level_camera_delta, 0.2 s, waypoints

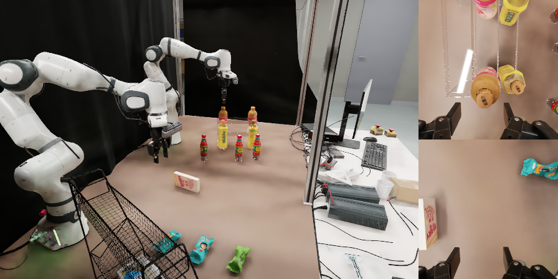R -219 535 1048, 0 100 0, -51 0 -86, 60. L 105 471 1823, 0 100 0, -1 0 -100, 60. Camera 805, 0 39 92, 100 0 0

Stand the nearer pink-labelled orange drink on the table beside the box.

R502499502500500501499 L500500500499500500501
